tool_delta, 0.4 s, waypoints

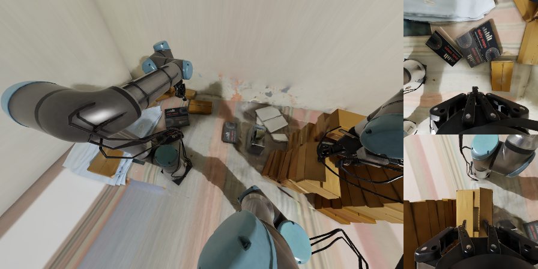R 507 429 183, 13 99 -5, -85 14 51, 49. L -121 483 666, 26 97 -2, 22 -4 97, 1. Camera 760, 0 80 60, 100 0 0

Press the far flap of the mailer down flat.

R500496513490500500501 L500500500500500500499
